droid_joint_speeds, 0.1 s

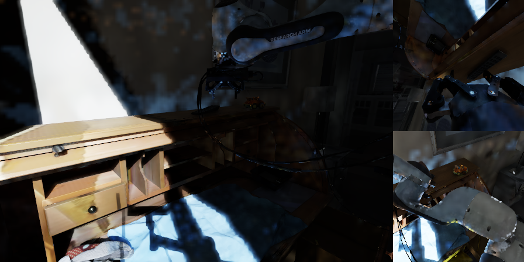R joints 9 15 8 -78 -36 106 71, 713 59 682, 38 -44 -81, 74 67 -2, 88. Camera 170 671 722, 75 -63 -22, -65 -76 -1

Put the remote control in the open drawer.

[0.07, 0.30, 0.03, 0.39, -0.20, -0.07, 0.06, 0.00]
